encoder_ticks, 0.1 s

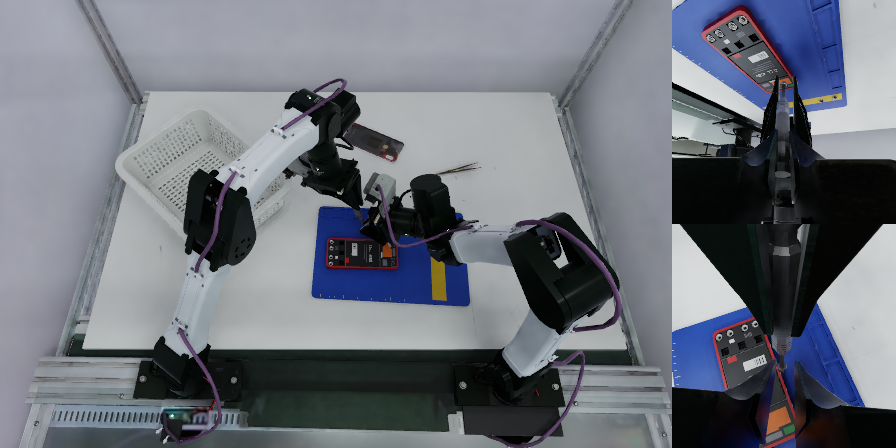R joints 29 99 41 27 -30 -17, 324 -35 61, 38 81 -45, 90 -43 -1, 23. L joints -34 130 126 -84 15 -99, 335 -7 133, -14 -23 -96, 90 -43 -3, 14. Camera -157 15 946, 48 1 -88, 2 -100 -1
2383,3170,2513,2351,1701,1852,23,1661,3531,3486,1090,2216,925,14

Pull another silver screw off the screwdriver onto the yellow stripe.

2383,3162,2511,2349,1693,1854,23,1661,3531,3481,1096,2214,923,0
